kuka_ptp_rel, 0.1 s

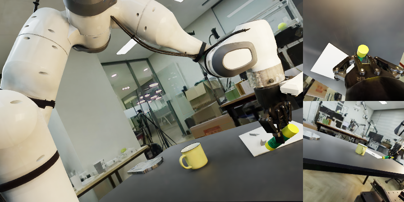R joints -14 37 -16 -108 35 137 -126, 550 -274 56, 8 20 -98, -95 33 -1, 30. Camera -86 -463 286, 72 69 7, 64 -63 -44

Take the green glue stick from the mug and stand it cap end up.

PTP_REL {A1 3.75, A2 -0.07, A3 -2.52, A4 -1.02, A5 -3.74, A6 1.82, A7 4.53}
GRIP(0.3)
